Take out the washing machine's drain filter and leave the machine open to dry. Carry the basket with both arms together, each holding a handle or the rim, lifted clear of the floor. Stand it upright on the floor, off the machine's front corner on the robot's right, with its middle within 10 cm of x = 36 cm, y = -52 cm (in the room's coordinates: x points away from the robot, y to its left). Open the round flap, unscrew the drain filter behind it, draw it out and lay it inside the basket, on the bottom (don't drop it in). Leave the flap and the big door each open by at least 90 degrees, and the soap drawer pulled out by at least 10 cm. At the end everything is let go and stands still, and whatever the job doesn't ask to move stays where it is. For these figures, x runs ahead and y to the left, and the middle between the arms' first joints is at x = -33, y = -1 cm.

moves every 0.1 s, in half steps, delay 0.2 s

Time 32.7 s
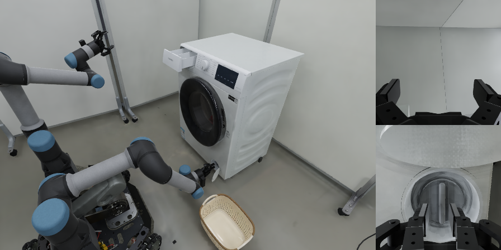C539 R547787482583500556500600500025 L375588579558479579488402483084

R498508498
R498506500
R500504500
hold
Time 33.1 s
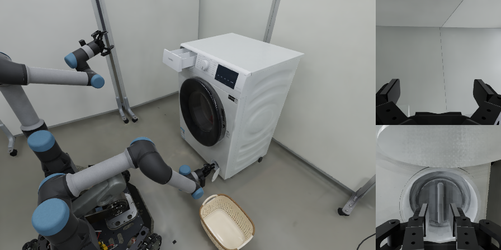C539 R547788482583500556500600500025 L375588579558479579488402483084

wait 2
R505502503
R511502508
R520500513
R525500518
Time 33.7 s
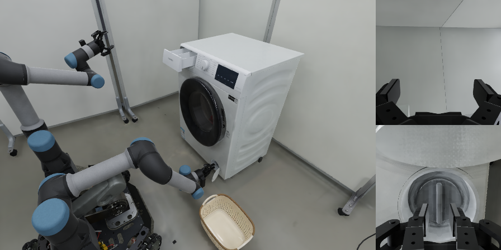C539 R547788482583501556500600500025 L375588579558479579488402483084

R523500517
R516502514
R509502509500500498488
R507502507500500498488
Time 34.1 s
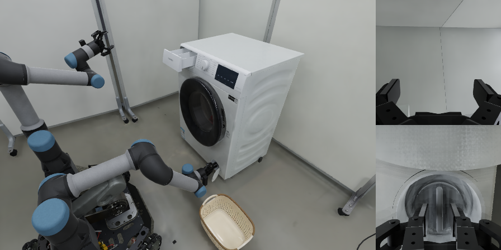C539 R551788485583501556500600500025 L375588579558479579488402483084

R503500506500500500490
hold
R498500502491500493500
R500498502482500487500
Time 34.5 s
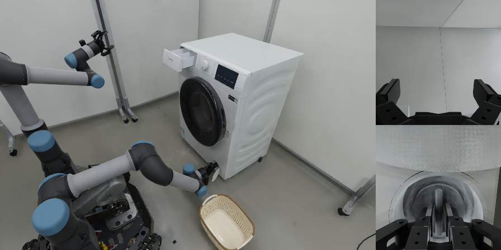C539 R553789486583500556500600499013 L375588579558479579488402483084

R498498502457500470500
R498498502439500461500
R498498502426500448500
R498498502424500449500
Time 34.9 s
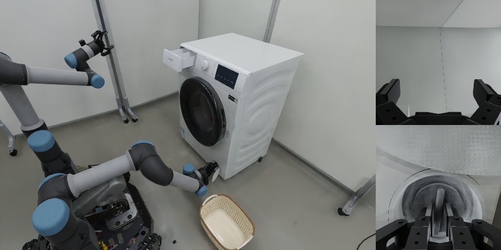C539 R553789486583500556512598482013 L375588579558479579488402483084

R498500502423500447500
R498500502422500449500
R498498502423500447500
R498496502421500447500
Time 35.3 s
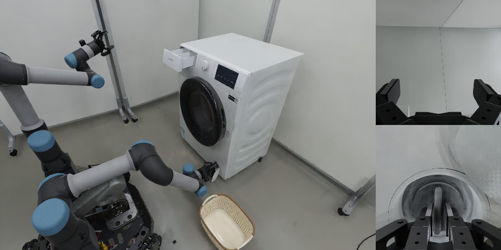C539 R553789486583500556540569440013 L375588579558479579488402483084

R498494500423500447500
R496496501421500447500
R496494499423500447500
R496490501423500447500
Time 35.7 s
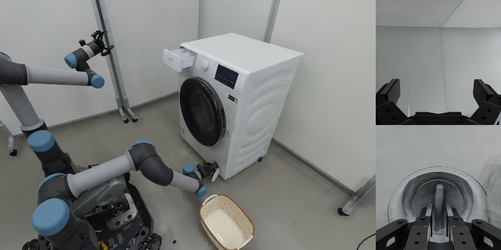C539 R552789486583501556554523419013 L375588579558479579488402483084

R496488499426500448500
R498486500428500450500
R500486502446500462500
R501486504464498473500
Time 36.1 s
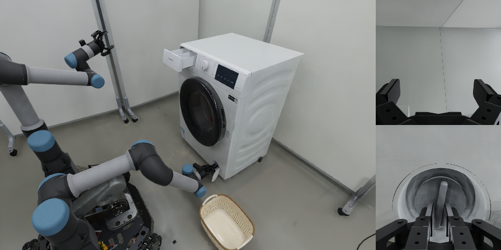C539 R551790485583501556551458425013 L375588579558479579488402483084

R501486504484498488500
R503486504495500495500
R505486503
R505486503
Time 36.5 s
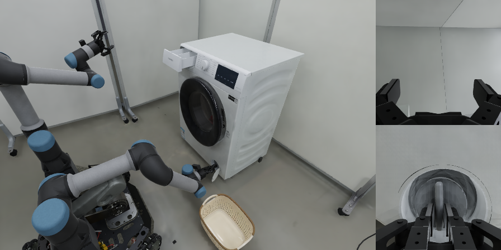C539 R551790485583501556544435437013 L375588579558479579488402483084

R503490504
R503490504
R501492504
R500494502
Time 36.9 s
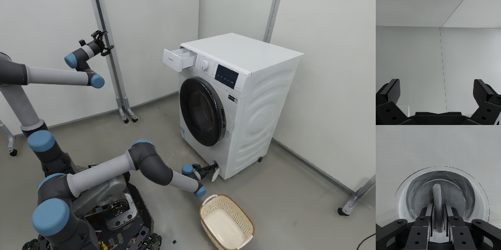C539 R551789485583501556543436437013 L375588579558479579488402483084

R500496502
hold
hold
hold
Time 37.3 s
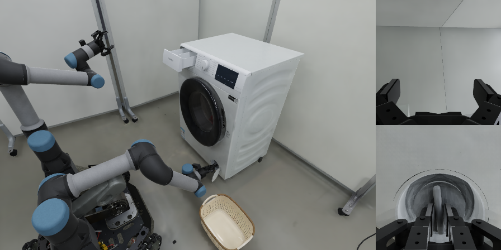C539 R551789485583500556543436437013 L375588579558479579488402483084

hold
R500498500500500500487
R500498500500500500487
R500498500500500500488
R500500500500500500492
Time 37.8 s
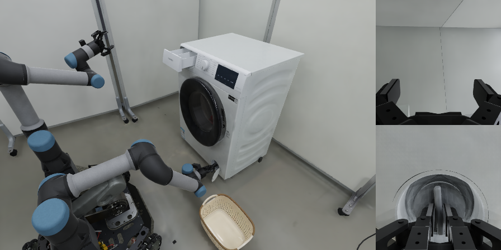C539 R551788485583500556543436437010 L375588579558479579488402483084

R495500497500500500492
R491500493500500500492
R473500482
R459500472
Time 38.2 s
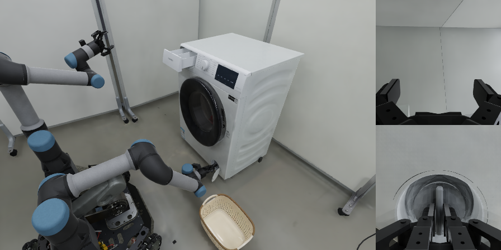C539 R551788485583500556543436437008 L375588579558479579488402483084

R443498460
R441498456
R436494451500500502492
R434490449499500504492
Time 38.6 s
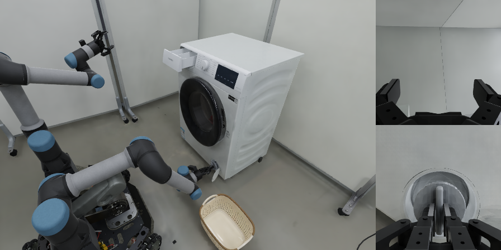C539 R542788480583500556543436437008 L375588579558479579488402483084

R435470443500504516492
R437454441500506526492
R445430431502512540492
R453416426501514550492
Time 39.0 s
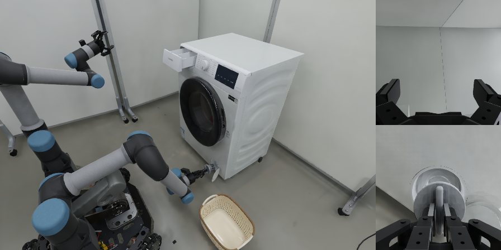C539 R531787472583504556545437437008 L375588579558479579488402483084

R473406413501522559492
R488404407499524563492
R513406397497530561492
R524410391497532563492
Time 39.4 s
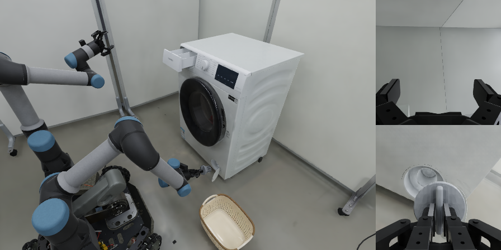C539 R522770457582533547557456431008 L375588579558479579488402483084

R538416387497534561492
R539418385497534561492
R538434379496534557492
R538444375496534555492
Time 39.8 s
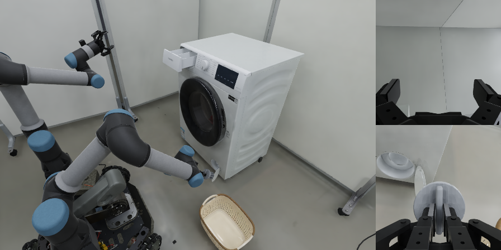C539 R526754437570565530556478420008 L375588579558479579488402483084

R537470369497532549492
R536488365497530545492
R534510361496528541492
R534518359496526539492
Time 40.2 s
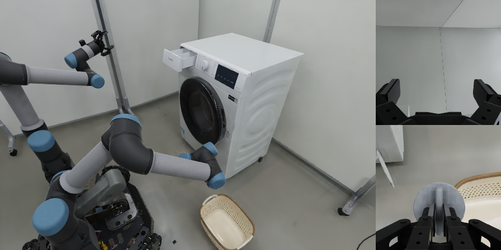C539 R532744414549586516543493410008 L375588579558479579488402483084

R533534370497524535492
R533544380497522531492
R532558402498516525492
R532564414497512521492
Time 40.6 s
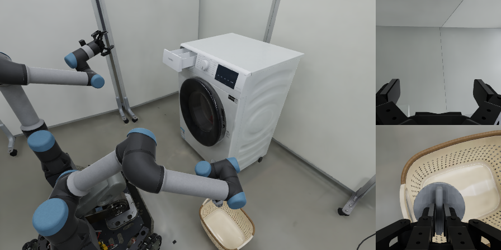C539 R539746390529595507528499404008 L375588579558479579488402483084

R524558442498506514492
R514546461498504510492
R504528483
R500518490
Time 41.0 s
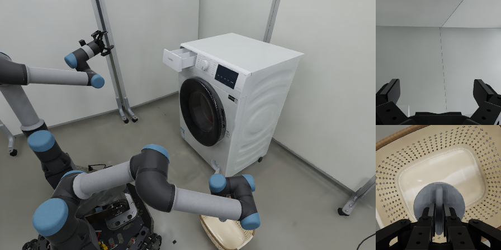C539 R544755376519598504522500402008 L375588579558479579488402483084

R497510494
R497510496
R498506498
R500504498
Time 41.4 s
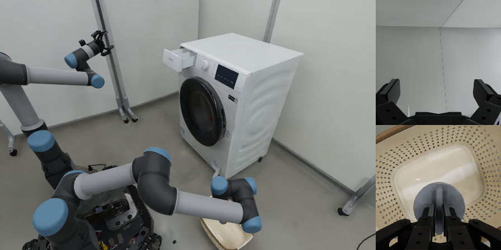C539 R545757375517598504521500402008 L375588579558479579488402483084

hold
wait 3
R500512500
R500522500
R500550500
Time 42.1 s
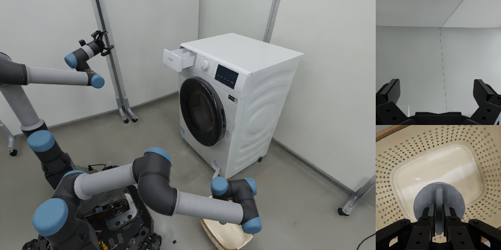C539 R545758375517599503521500402008 L375588579558479579488402483084

R500568500
R500584500
R500586500
R500586500
